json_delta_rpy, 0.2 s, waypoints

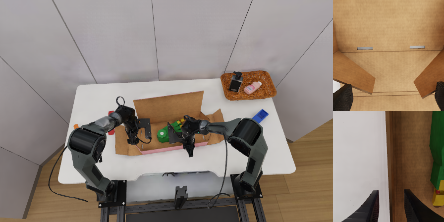R 197 -72 58, -1 -1 -100, 100 9 -2, 27. L 260 193 84, -2 0 -100, -99 -11 2, 91. Camera -147 23 1051, 48 0 -88, -4 -100 -2

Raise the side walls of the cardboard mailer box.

{"right": {"position": {"x": 1.8, "y": -0.1, "z": 20.5}, "rotation": {"roll": -0.1, "pitch": -1.2, "yaw": 0.5}, "grip": 0.28}, "left": {"position": {"x": -2.8, "y": -0.7, "z": -2.0}, "rotation": {"roll": 0.3, "pitch": 0.4, "yaw": -0.3}}}
